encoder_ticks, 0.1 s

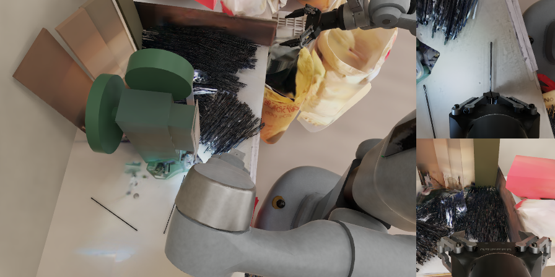R joints -108 41 54 126 47 -34 -5, 423 -340 208, 80 21 -57, 26 -97 1, 102. L joints 142 72 -49 -105 -82 24 5, 353 180 20, 0 1 -100, -100 -5 0, 3. Camera 312 339 1023, 16 -29 -94, -87 -48 0
816,2520,2662,3480,2582,1662,1990,102,3663,2863,1490,854,1113,2326,2106,3

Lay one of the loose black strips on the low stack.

816,2520,2662,3480,2582,1662,1990,102,3610,2854,1491,818,1107,2339,2126,0
